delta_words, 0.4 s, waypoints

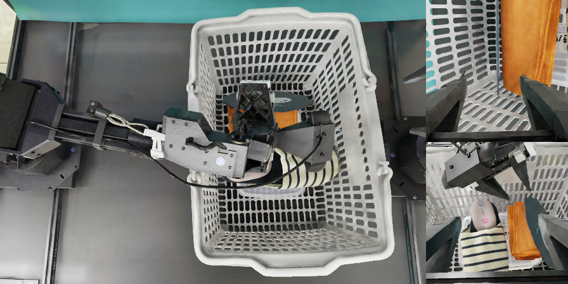R 254 409 150, -93 36 2, 2 0 100, 63. L 66 572 190, 25 81 54, 1 55 -83, 44. Camera 799, -4 97 24, 100 4 0

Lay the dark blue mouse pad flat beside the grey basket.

R right 0 L right 12 down 55 away 37 ccw 1 tipleft 1 close 1
